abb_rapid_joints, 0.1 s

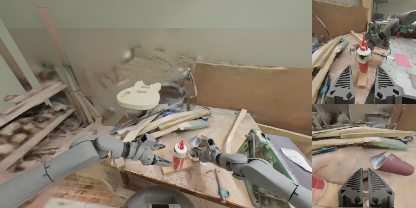R joints -84 -51 -19 -109 47 -27 -8, 380 -235 46, 70 25 -67, 33 -94 0, 18. L joints 71 55 30 -129 -29 33 -28, 252 -36 180, 27 -78 -57, -94 -33 0, 99. Base. Camera -111 25 740, 84 0 -55, 0 -100 0
T_ROB_R: MoveAbsJ [-83.7,-51.3,-18.7,-108.6,47.4,-27.5,-8.3], vmax, fine, tool0;
T_ROB_R: g_MoveTo 18.4;
T_ROB_L: MoveAbsJ [71.1,55.3,29.9,-129.0,-29.2,32.8,-27.9], vmax, fine, tool0;
T_ROB_L: g_MoveTo 99.0;
Set_base [0.0,0.0,0.0];

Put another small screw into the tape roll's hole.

T_ROB_R: MoveAbsJ [-83.9,-50.9,-19.5,-107.2,46.5,-26.0,-7.9], vmax, fine, tool0;
T_ROB_R: g_MoveTo 5.4;
T_ROB_L: g_MoveTo 99.9;
